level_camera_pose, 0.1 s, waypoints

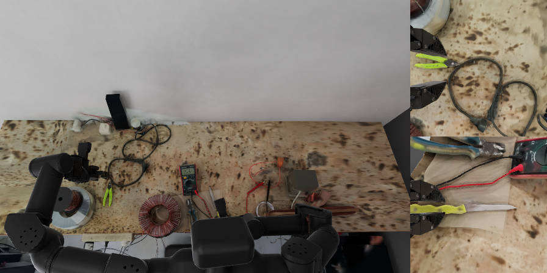R 108 1246 168, -10 94 33, 95 0 30, 19. L -475 1133 339, 8 99 15, 99 -9 10, 47. Camera 1257, 2 89 45, 100 -2 0
R527812292490594533595500530019 L381783335508599515599491510047

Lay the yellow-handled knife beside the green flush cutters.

R527806292490594532596500529000 L387782334507599514599492510048
